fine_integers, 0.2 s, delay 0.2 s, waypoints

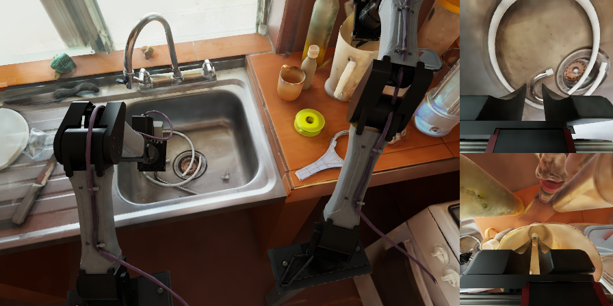R 493 -462 359, 58 -16 -80, -27 -96 -1, 12. L 409 152 17, 45 -10 -89, -20 -98 0, 35. Camera -116 13 907, 51 -11 -85, -20 -98 0
49326,-46174,35926,28799,-4063,9622,1195,40876,15246,1666,29895,-3079,7216,3473

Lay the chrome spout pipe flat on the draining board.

49162,-46037,37258,28633,-3969,10075,0,40615,15501,1191,30007,-3051,6946,3361
